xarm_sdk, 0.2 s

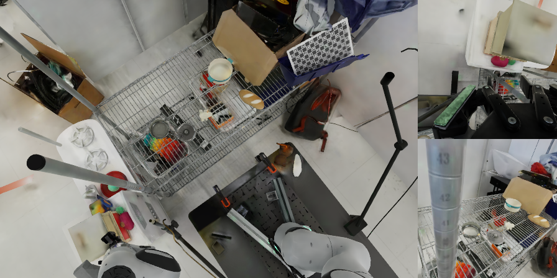R 353 513 351, 21 19 -96, 95 17 25, 51. Camera 313 212 1271, 19 -13 -97, -54 -84 0
arm.set_servo_cartesian([352.8, 513.4, 351.4, 165.6, -8.3, 102.4])
arm.set_gripper_position(490)

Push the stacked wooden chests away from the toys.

arm.set_servo_cartesian([361.6, 517.2, 305.4, 161.8, -10.7, 98.7])
arm.set_gripper_position(492)
